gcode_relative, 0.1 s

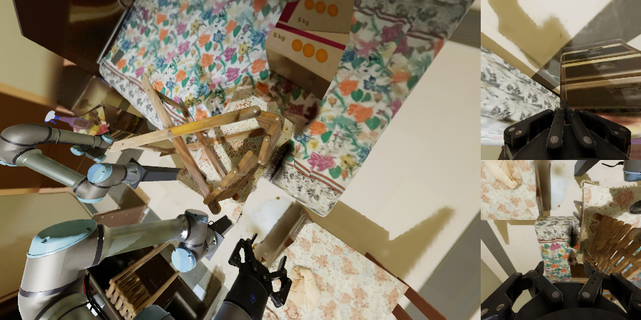R 372 -584 1004, 47 2 -88, 2 100 3, 87. L 39 951 459, 47 46 -75, -71 71 0, 0. Camera 555 -513 1458, -6 28 -96, 54 -80 -27

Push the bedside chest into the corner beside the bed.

T1 G91 G1 X0.0 Y0.0 Z0.0 A0.0 B0.0 C0.0 S87.4
T2 G91 G1 X3.0 Y1.6 Z-0.1 A-0.2 B0.0 C0.2 S0.0
